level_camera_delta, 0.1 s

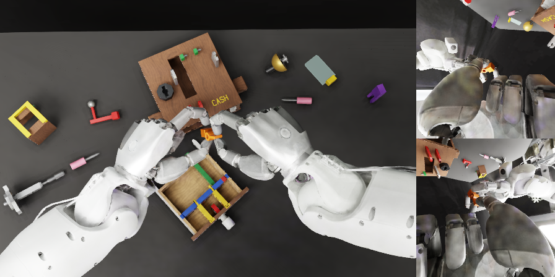R 12 783 188, -72 67 20, 6 34 -94, 3, tips -43 -85 189, -40 -95 188, -23 -75 100, -5 -78 94, 15 -85 83. L -1 810 203, 86 41 31, -18 -34 92, 22, tips -41 82 194, -39 111 194, -17 77 102, 2 78 96, 21 80 84. Camera 1026, 0 97 23, 100 0 0

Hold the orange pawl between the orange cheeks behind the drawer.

R500500500500500500497t500500500i500500500 L500500500500500500502t500501500i500499500m500500500
